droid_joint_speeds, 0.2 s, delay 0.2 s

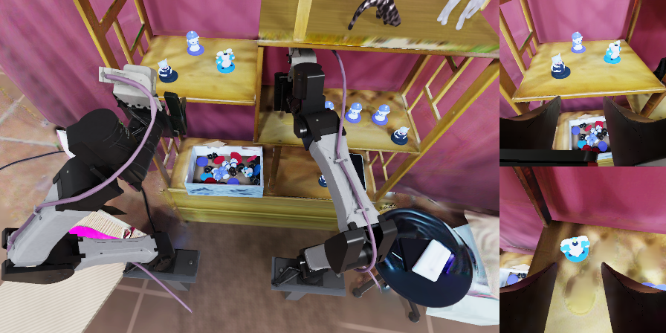R joints 19 78 88 -28 9 2, 401 -119 367, 94 15 -31, 16 -99 2, 58. L joints -60 49 87 -30 -55 7, 209 147 505, 99 -8 8, -8 -100 -1, 58. Camera -196 -47 900, 54 3 -84, 8 -100 1

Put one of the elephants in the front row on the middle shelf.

[0.01, 0.10, 0.11, -0.02, -0.02, -0.03, 0.32, 0.00, 0.00, 0.00, 0.00, 0.00, 0.00, 0.33]
